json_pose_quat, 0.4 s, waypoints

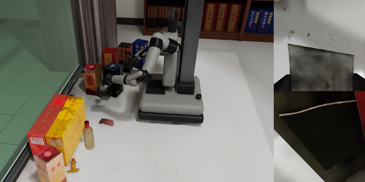R 402 -269 201, 62 70 -37, 61 -72 -33, 90. L 504 154 168, 2 -35 -94, -100 -5 0, 53. Base. Camera 87 1803 1379, 9 -82 -56, -99 -10 0
{"right": {"position": [0.402, -0.269, 0.201], "rotation": [0.320, -0.803, -0.198, -0.463], "gripper": 0.090}, "left": {"position": [0.504, 0.154, 0.168], "rotation": [0.120, 0.712, -0.680, 0.129], "gripper": 0.053}, "base": [0.000, 0.000, 0.000]}

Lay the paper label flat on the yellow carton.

{"right": {"position": [0.398, -0.264, 0.209], "rotation": [0.333, -0.786, -0.218, -0.473]}, "left": {"position": [0.561, 0.203, 0.242], "rotation": [0.064, 0.828, -0.525, 0.188], "gripper": 0.048}}
